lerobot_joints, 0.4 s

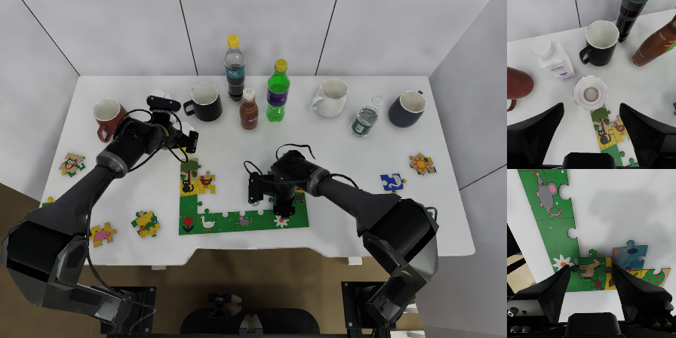R joints 39 107 -68 -2 55 -47, 260 -92 27, -2 -1 -100, 100 -2 -2, 69. L joints -19 96 -71 8 40 -10, 407 188 121, 47 -10 -88, -23 -97 -2, 93. Camera 0 -8 850, 39 -1 -92, -1 -100 0
{"right_j1.pos": 39.3, "right_j2.pos": 107.2, "right_j3.pos": -67.6, "right_j4.pos": -1.9, "right_j5.pos": 55.3, "right_j6.pos": -47.5, "right_grip.pos": 69, "left_j1.pos": -18.9, "left_j2.pos": 96.0, "left_j3.pos": -71.2, "left_j4.pos": 7.6, "left_j5.pos": 40.2, "left_j6.pos": -9.7, "left_grip.pos": 93}

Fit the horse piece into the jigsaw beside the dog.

{"right_j1.pos": 39.9, "right_j2.pos": 108.2, "right_j3.pos": -67.6, "right_j4.pos": -1.9, "right_j5.pos": 53.6, "right_j6.pos": -49.9, "right_grip.pos": 64, "left_j1.pos": -17.9, "left_j2.pos": 95.9, "left_j3.pos": -70.4, "left_j4.pos": 6.6, "left_j5.pos": 37.7, "left_j6.pos": -8.4, "left_grip.pos": 94}
